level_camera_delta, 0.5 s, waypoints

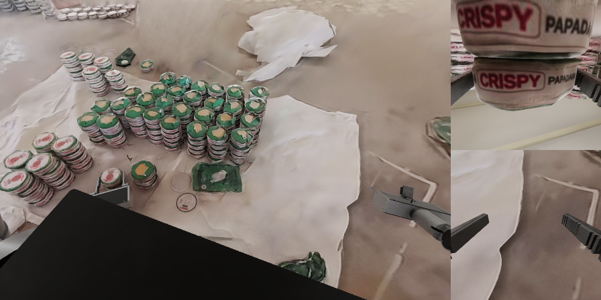R 559 686 346, 24 67 71, 95 -1 -32, 92. L -499 795 485, -32 14 94, -95 0 -32, 92. Base. Head 20 52. Camera 848, -1 79 62, 100 1 0

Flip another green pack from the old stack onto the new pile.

R500500500500500500500 L545479424502506501500 B500500500 E499500
